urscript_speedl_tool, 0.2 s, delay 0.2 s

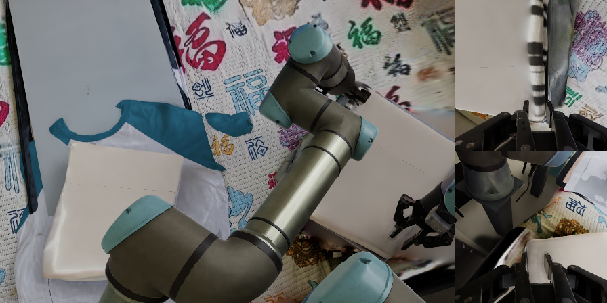R 379 1147 280, -40 87 -27, -74 -13 66, 30. L 294 1107 610, 47 88 13, -69 27 68, 29. Camera 1300, 0 92 39, 100 0 0

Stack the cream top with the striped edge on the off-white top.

speedl(in_tool([-0.003, 0.001, 0.009, 0.00, 0.00, 0.00]), a=5) # right
rq_move(168) # right
speedl(in_tool([0.001, 0.001, 0.009, 0.00, 0.00, 0.00]), a=5) # left
rq_move(168) # left
